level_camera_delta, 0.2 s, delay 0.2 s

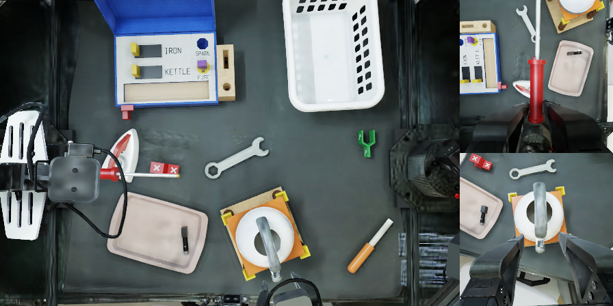R 81 611 -196, -16 83 54, 96 0 27, 44. L -228 516 -8, 25 97 0, -1 0 -100, 16. Camera 857, -1 100 4, 100 1 0

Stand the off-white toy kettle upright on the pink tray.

R500507500502501499501 L500500500500500500484
